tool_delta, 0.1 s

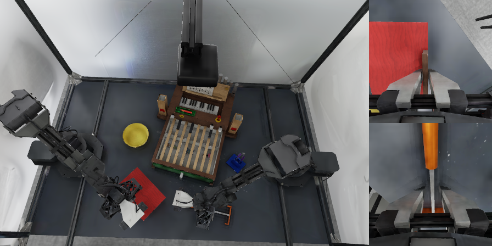R 125 981 71, 25 97 -6, 24 0 97, 24. L -195 886 93, 12 99 -12, -70 0 -72, 8. Camera 998, 2 90 43, 100 -2 0

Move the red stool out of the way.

R495502475500500499499 L500500500500500500492
